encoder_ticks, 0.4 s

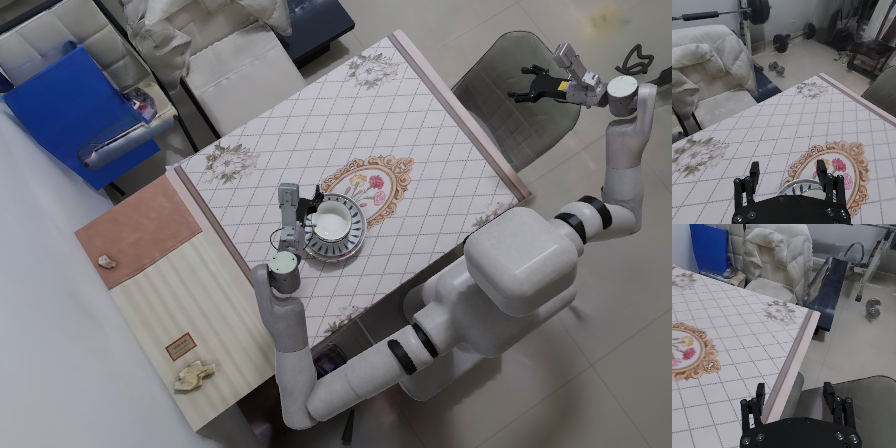R joints -20 41 55 -119 11 57 73, 358 -432 290, 77 31 -56, 40 -92 3, 70. L joints -5 64 -7 -122 -72 53 -12, 450 203 292, 65 -59 -48, -63 -77 9, 70. Camera 126 336 1497, 17 -12 -98, -58 -81 0
1819,2509,2676,689,2173,2692,2877,70,1993,2775,1965,660,1223,2654,1910,70

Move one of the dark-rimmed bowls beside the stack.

1819,2509,2676,689,2173,2692,2877,70,1848,2863,2198,644,965,2652,2176,70
